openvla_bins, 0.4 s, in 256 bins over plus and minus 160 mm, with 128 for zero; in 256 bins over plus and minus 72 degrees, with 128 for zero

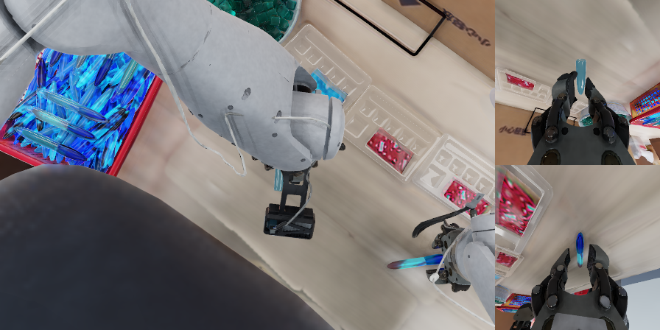R 310 149 933, 0 17 99, 13 98 -17, 33. L 53 -3 908, 0 18 98, -99 -10 2, 13. Camera 972, 0 -17 -98

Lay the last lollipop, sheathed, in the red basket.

128 129 135 128 128 128 73 128 128 128 128 128 128 0
